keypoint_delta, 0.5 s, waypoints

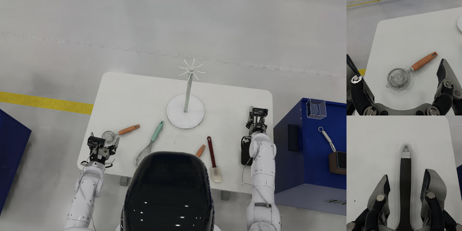R 424 1223 529, 12 52 84, 99 -1 -13, 50. L -306 1122 403, 15 18 97, 97 14 -18, 115. Camera 1292, 0 91 41, 100 0 0

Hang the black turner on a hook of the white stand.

R505503514502504496493506497
